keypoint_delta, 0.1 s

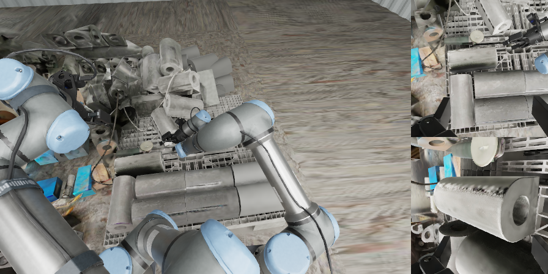R -242 958 755, -74 66 -14, 65 75 14, 87. L -368 484 473, -2 88 47, 100 -2 7, 88. Camera 1153, -1 75 66, 100 2 0

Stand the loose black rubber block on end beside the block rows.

R477529503500496497497498496
